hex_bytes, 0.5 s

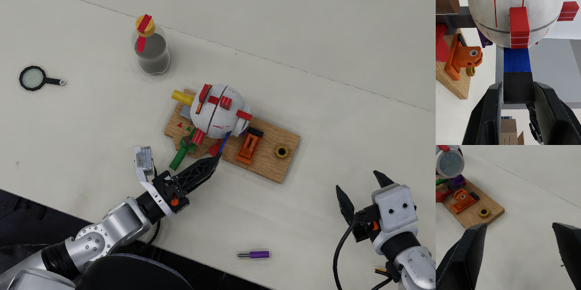R 212 800 151, -33 43 84, 93 1 37, 57. L -9 841 192, 81 -1 59, 1 -100 -4, 26. Camera 941, 0 97 26, 100 0 0

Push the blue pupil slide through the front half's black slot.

8008008008008008004E98587FA89C7FF7FC7FFFFF
